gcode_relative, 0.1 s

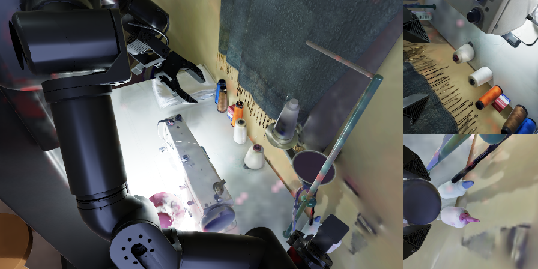R 421 -509 116, 60 23 -77, 31 -95 -5, 64. L 306 8 316, 62 -27 -73, 67 68 31, 77. Camera 25 -638 910, 27 60 -75, 91 -41 0

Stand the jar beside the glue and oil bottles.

T1 G91 G1 X5.6 Y1.5 Z-7.8 A0.0 B0.0 C0.0 S22.9
T2 G91 G1 X0.0 Y0.0 Z0.0 A0.0 B0.0 C0.0 S77.1
